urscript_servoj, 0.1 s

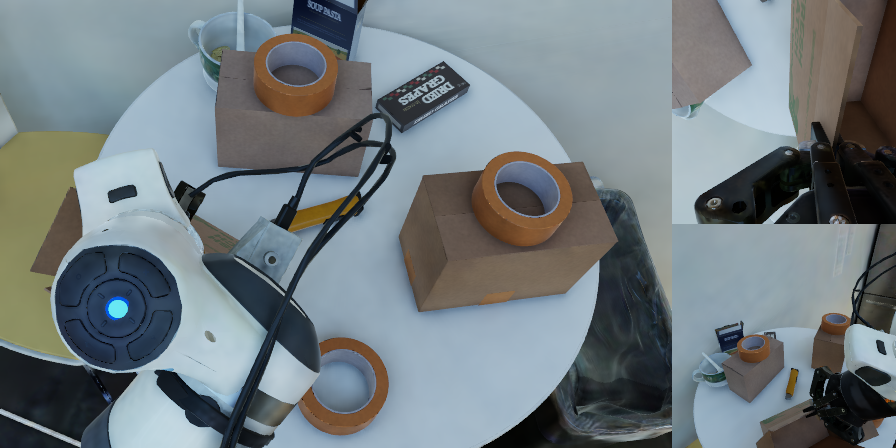R joints 13 -17 17 -140 -27 155 -11, 504 261 199, 59 2 -81, -71 49 -50, 4. Camera 152 183 824, 50 -14 -85, -7 -99 12
servoj([0.2333, -0.2949, 0.2887, -2.4516, -0.4640, 2.7009, -0.1937])
rq_move(245)

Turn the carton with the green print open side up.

servoj([0.3277, -0.3538, 0.1832, -2.4436, -0.2686, 2.5936, -0.3941])
rq_move(254)
